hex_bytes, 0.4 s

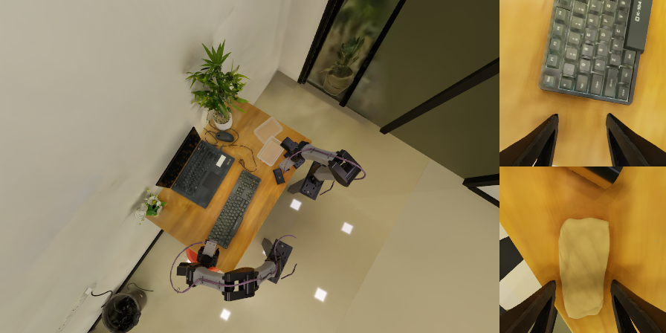R 262 1287 275, 2 100 -1, -67 2 75, 55. L -183 1256 -210, 19 90 40, 96 -8 -28, 48. Camera 1307, 1 98 18, 100 -1 0

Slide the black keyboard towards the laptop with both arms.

88183A5EF81A8B17416337F87EB8078057D185274B
